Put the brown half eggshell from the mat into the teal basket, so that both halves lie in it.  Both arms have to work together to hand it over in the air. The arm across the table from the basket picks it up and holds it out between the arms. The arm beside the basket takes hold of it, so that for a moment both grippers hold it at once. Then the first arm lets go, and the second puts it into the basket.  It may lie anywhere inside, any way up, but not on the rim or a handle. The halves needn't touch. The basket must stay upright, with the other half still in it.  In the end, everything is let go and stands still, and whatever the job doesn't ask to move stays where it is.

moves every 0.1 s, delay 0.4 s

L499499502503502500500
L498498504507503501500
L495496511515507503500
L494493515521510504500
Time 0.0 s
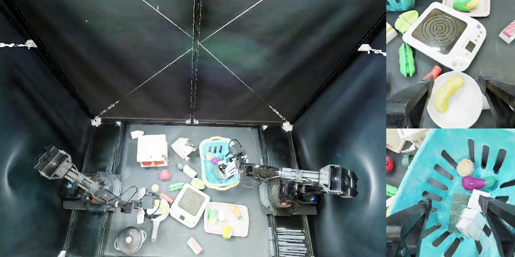C563 R542778342444571542578529555060 L470784288577564501503498400061

L493493519525511507500
L492493521526512510500
L493494521525513514500
L493494520523512516500
L493496522519512518500
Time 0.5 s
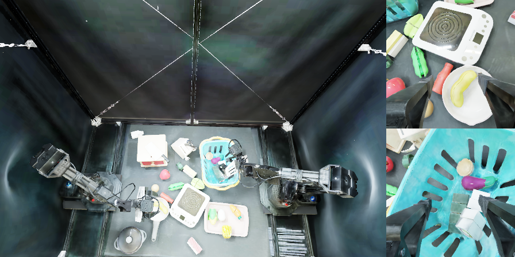C563 R542778342444571542578529555060 L467783292574567507491521403061

L493498522517512520500
L494501521513513523500
L493503521510514525500
L494507519505515526500
L494509518501515527500
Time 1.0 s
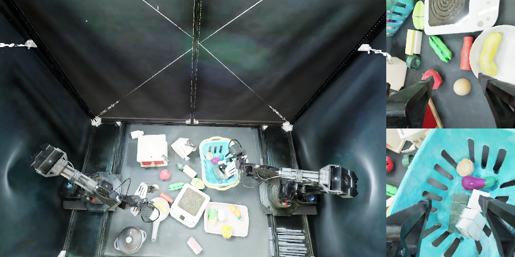C563 R542778342444571542578529555060 L462783302559578520458551425061

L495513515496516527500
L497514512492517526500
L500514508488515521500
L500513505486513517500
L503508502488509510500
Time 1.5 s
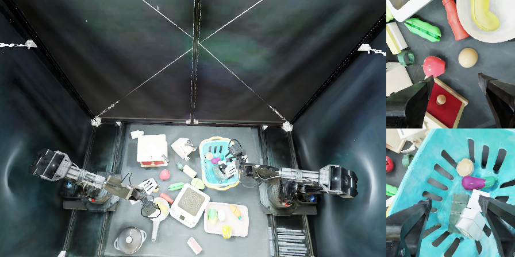C563 R542778342444571542578529555060 L457788312528594521419535452061

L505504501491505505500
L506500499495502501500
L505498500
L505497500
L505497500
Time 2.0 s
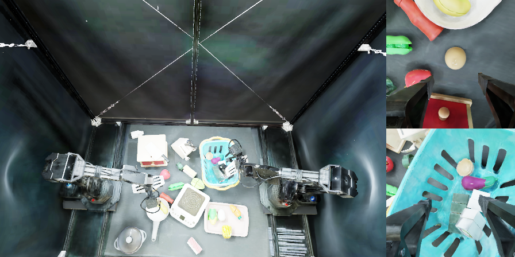C563 R542778342444571542578529555060 L454795315501600504404502472061

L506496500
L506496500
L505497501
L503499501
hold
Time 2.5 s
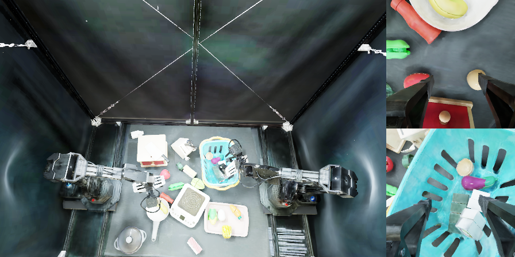C563 R542778342444571542578529555060 L454795315500600501404500473061

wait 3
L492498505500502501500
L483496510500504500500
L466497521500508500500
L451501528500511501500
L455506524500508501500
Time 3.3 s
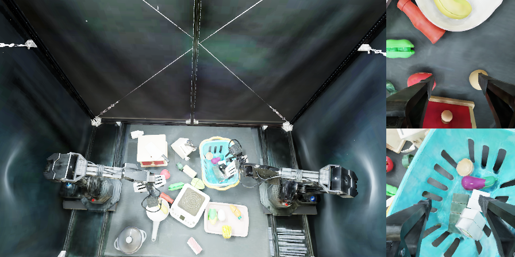C563 R542778342444571542578529555060 L455794315501600501404501473061

L465508516500505502500
L479508507500503502500
L488506502
L493504500
L493505499
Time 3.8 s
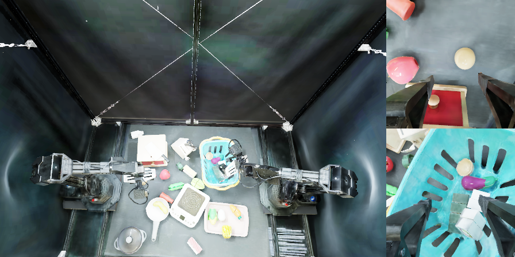C563 R542778342444571542578529555060 L443793324502600501401502486061

L494504499
L493504499
L496503500
L498502500
hold
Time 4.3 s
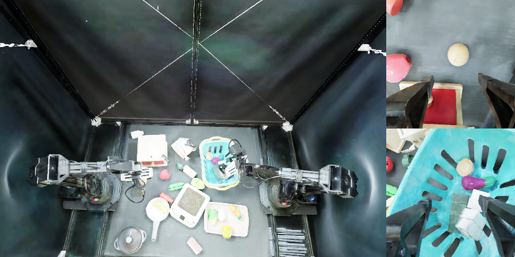C563 R542778342444571542578529555060 L440794325502600501401502488061

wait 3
L500507499
L501513499
L501526498
L501535499
L501533499
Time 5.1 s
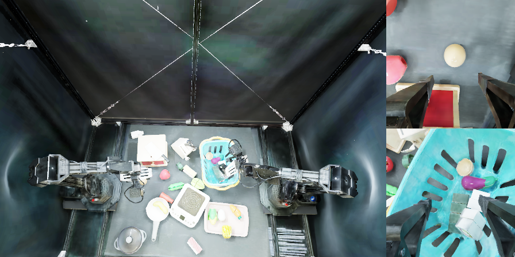C563 R542778342444571542578529555060 L439795325501600501401501488061

L500528499
L501518499
L500512499
L501505499
L500502500
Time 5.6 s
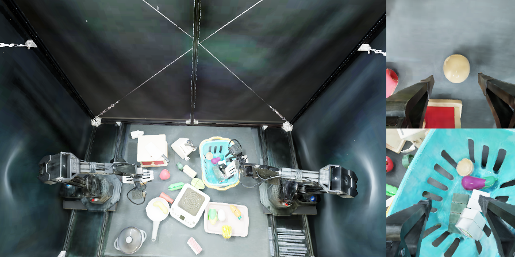C563 R542778342444571542578529555060 L439807325500600501401501488061

hold
hold
hold
L500500499500500500467
L499501499500500500467
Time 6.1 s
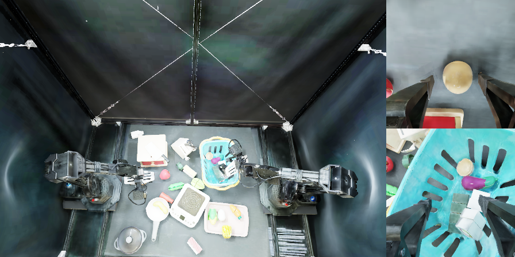C563 R542778342444571542578529555060 L439811325501600501401501488061

L499500500500500500480
L500500499500500500489
L500500499500500500489
L500500500500500500489
R500495500501499501500 L500492500
R499490500502498501500 L501484499
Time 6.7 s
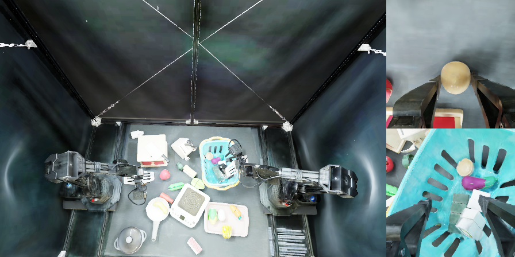C563 R542778342444571542578529555060 L439811325501600501401501488039

R497477497505494502500 L507462499500501497490
R494466494507490504500 L514444498500501494490
R487457488509487505500 L527431495501502485490
R482455482509484505500 L535426492501504479490
R479458476509482503500 L546427489501505475490
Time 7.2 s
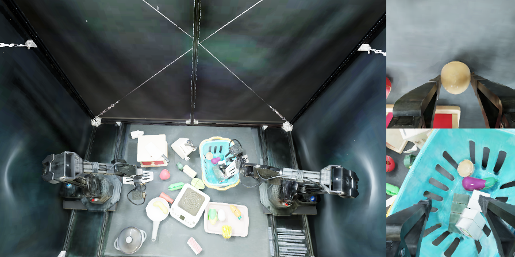C563 R542776342443570542577528557060 L438808325500600501401500488039

R477459474508481503500 L552430487501505474490
R475462470508480502500 L559437485502505473490
R474464468507479501500 L566440483501504472490
R471467465507478501500 L572444482501504472490
R471471465507478500500 L574449482501504473490
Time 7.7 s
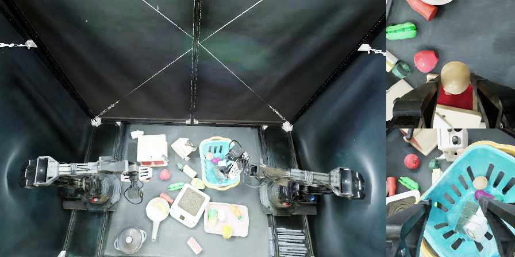C563 R537760336431563537560521577060 L449780322524597502403524492039

R470476463507478499500 L577457481502504473490
R469478462506478499500 L579461480502503472490
R472484465505481499500 L572469481501504475490
R475488469504483499500 L565474482501504478490
R481492478503488499500 L547482488500502484490
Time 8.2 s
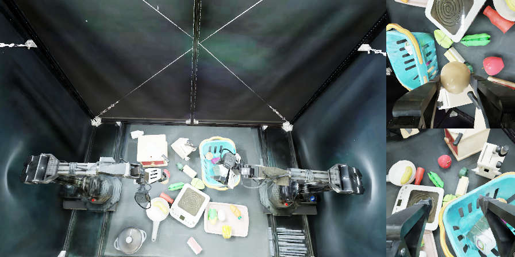C563 R527748323423560522534510593060 L473761316555583501417555498039

R486494484501492500500 L533484492500501487490
R492494491500496501500 L520484494500501491490
R495494494 L512485497500501494490
R496493496 L508485498499500496490
R497495497 L507486498499500496490
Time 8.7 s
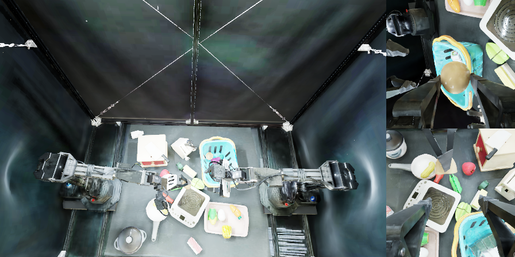C563 R516743310421562505505499600060 L501753308578562499438578503039

R497495497 L506486497499500496490
R497496497 L506487499499500497490
R497496498 L505489498
R498497498 L502493499
L501496499
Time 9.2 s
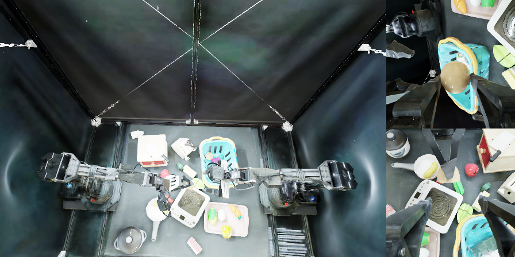C563 R515743308421562503503499600060 L504752307581559499441580503039

hold
hold
hold
hold
R494502497
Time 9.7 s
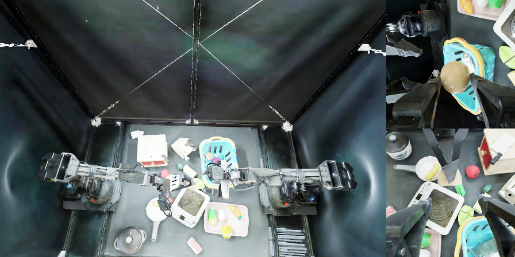C563 R514742308421561503503499600060 L506749307582557498443582503039

R488503495
R478511496
R469517497
R471518499
R476515500
R484509501
R490505501
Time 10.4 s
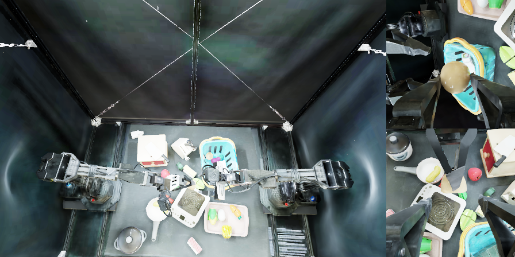C563 R511744306421561502502499600060 L506749307582557498443582503039

R495501501
hold
hold
R500498501
R500498501
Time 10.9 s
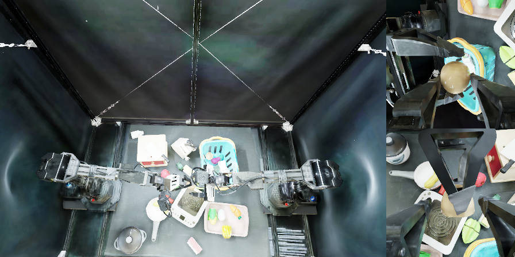C563 R501751306421562502502499600060 L506749307582557498443582503039

R500498502
hold
hold
hold
hold
hold
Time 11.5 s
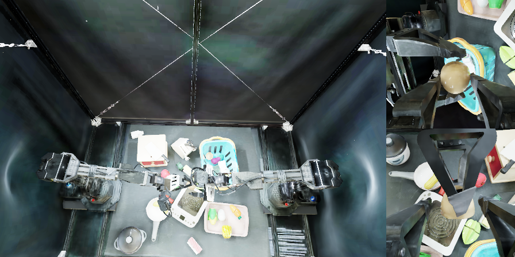C563 R501751306421561502502499600060 L506749307582557498443582503039

hold
R500499500500500500468
R500499500500500500468
R500498500500500500480
R501499500500500500491
R501499499500500500491
R500498500500500501491
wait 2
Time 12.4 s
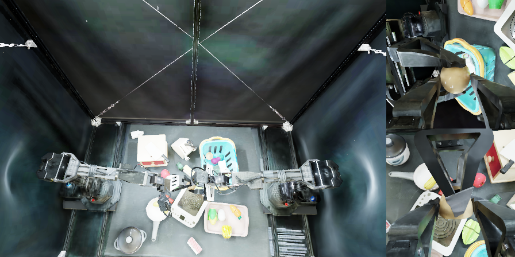C563 R500751306421561503502499600038 L506749307582557498443582503039

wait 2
L499500500500500500520
L498500500500500500520
L496500500500500500513
R501503500 L495498500
R509504501 L491497500
R515504502 L487496501
R531505513501499492490 L482494501
R544507523502498486490 L478492500
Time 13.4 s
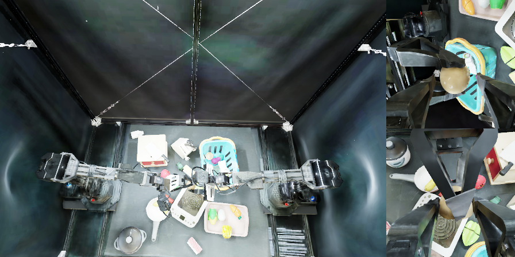C563 R500750306420560503503499600038 L505748307582556498444583503057

R550511539501498480490 L474491500
R550517548500498476490 L472491499
R546525551499498474490 L475492499
R541525552499498475490 L478494498
R536535547499497474490 L484499499
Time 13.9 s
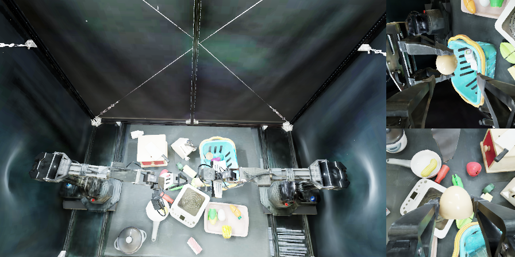C563 R512750311426568502500497600038 L499742307583556498444583503057

R533543544499497474490 L489504498
R526545534499497477490 L494508498
R520544526500497480490 L497508499
R513534516500497486490 L498509499
R508524509500498490490 L498510499
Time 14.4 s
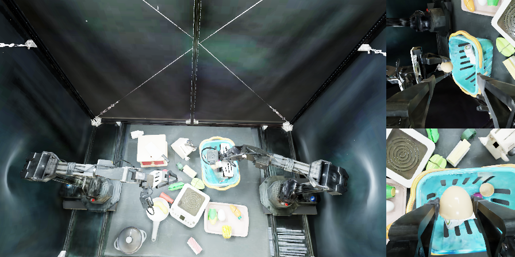C563 R532762333457590501495497600038 L490736308583555499445583503057

R505514506500499494490 L498510499
R503508503499499496490 L498510499
R501504502 L499508499
R501503502 L500506499
R501503501 L501502500
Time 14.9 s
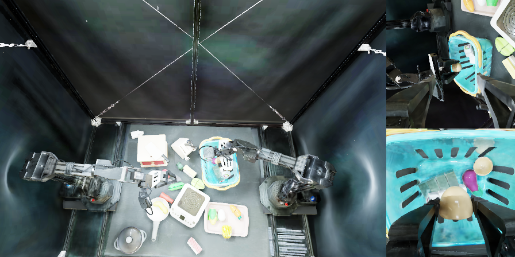C563 R538776342478597500492498600038 L489735308583555498445583503057

R500502502 L501502499
hold
hold
hold
hold
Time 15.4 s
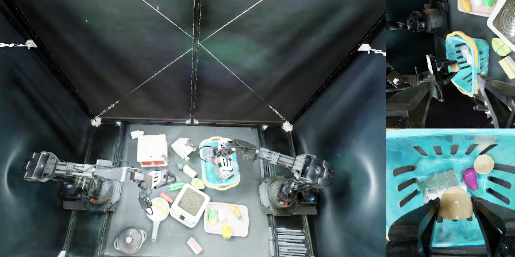C563 R539777342480598499492499600038 L489737308582557498443582503057

hold
R498507505
R495515510
R494534513500502500490
R493548513
R497549508
R501543502
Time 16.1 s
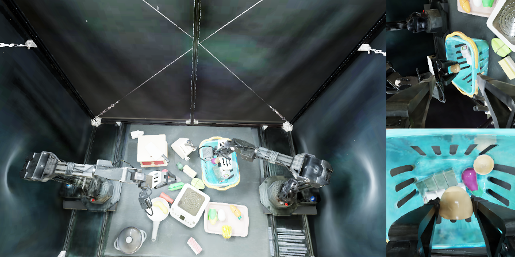C563 R539779343481598499491499600038 L489737307582557498443582503057

R503529498
R504519497
R505510497
R505506497
R505504497
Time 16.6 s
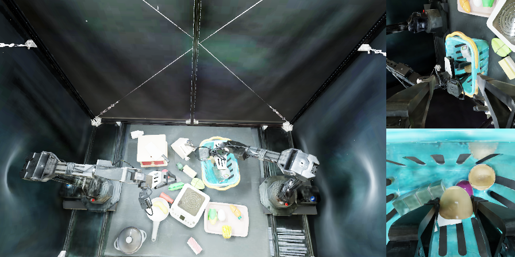C563 R536796348480598500492499600038 L489737307582557498443582503057

R505505497
R505504497
R503502498
R501501498
hold
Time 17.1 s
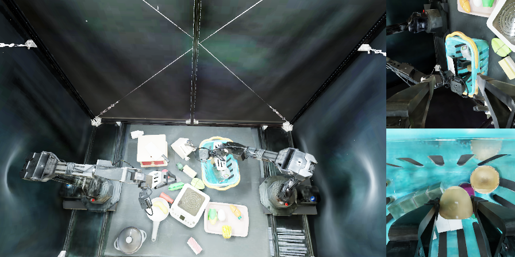C563 R535798348480598500492499600038 L489737307582557498443582503057

hold
hold
hold
hold
hold
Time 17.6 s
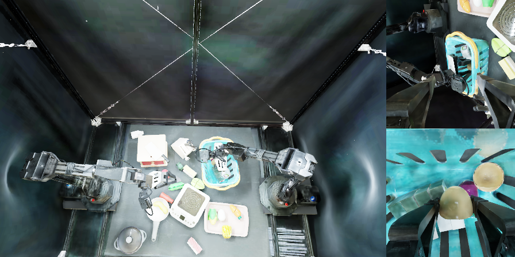C563 R537800347481598499492499600038 L489737307582557498443582503057

hold
R500498501500500500518
R500499500500500500518
R500495500500500500512
R499491500
R499480501
R498469502
R496454503
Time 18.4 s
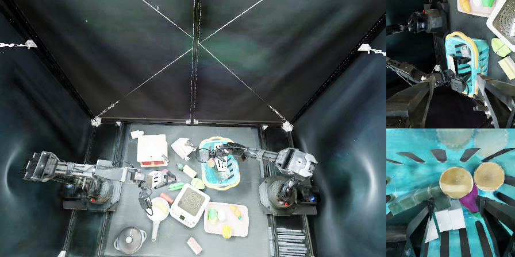C563 R537800347481598499492500600053 L489738307582557498443582503057

R496445503
R496440503
R497438503
R498451502
R498463503
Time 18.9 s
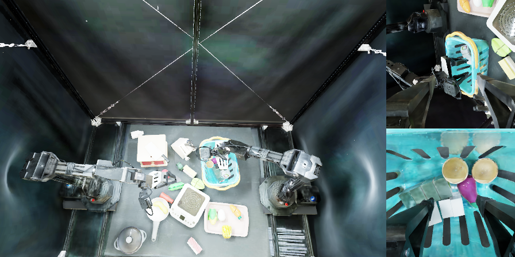C563 R538792347482598498492501600054 L489738307582557498443582503057

R498480503
R498488503
R498493504
R497493503
R497494503
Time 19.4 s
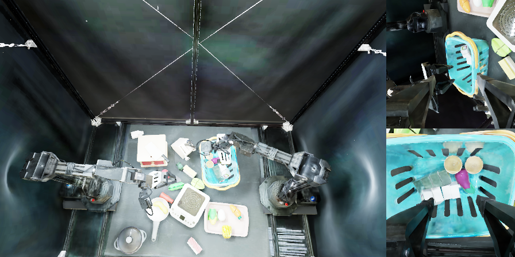C563 R537771347482598498492500600054 L489738307582557498443582503057

R498495503
R499497502
R500498501
hold
hold
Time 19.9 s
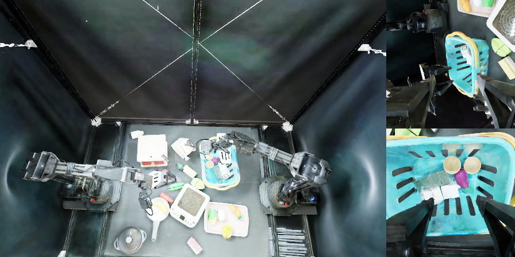C563 R537769347481598499492500600054 L489738307582557498443582503057

hold
hold
hold
hold
hold
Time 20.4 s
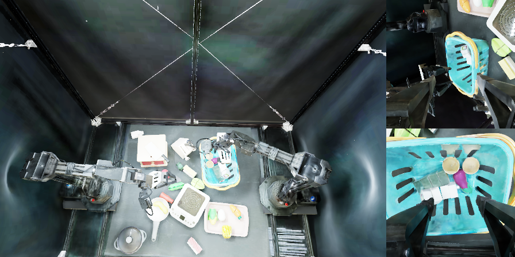C563 R537768347481598499493499600054 L489738307582557498443582503057

hold
hold
hold
hold
hold
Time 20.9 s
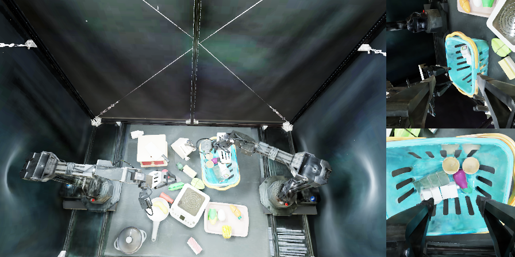C563 R537768347481598499493499600054 L489738307582557498443582503057

hold
hold
hold
hold
hold
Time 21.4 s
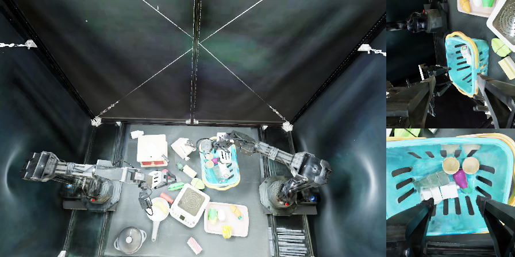C563 R537768347481598499493499600054 L489738307582557498443582503057

done
